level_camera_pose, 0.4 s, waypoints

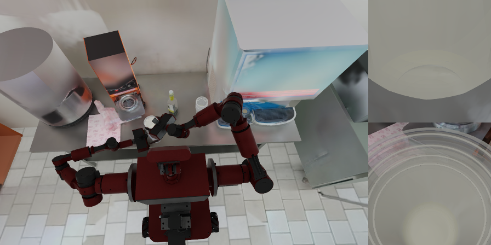R -202 1005 518, -70 54 47, 56 0 83, 83. L -207 1210 520, 92 17 35, 36 0 -93, 71. Camera 1278, 0 89 46, 100 0 0
R449751379430554547556500583083 L448803380592517535536500407071

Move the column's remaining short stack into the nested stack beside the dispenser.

R465739390439553559569500572075 L447798380592517535536500407065
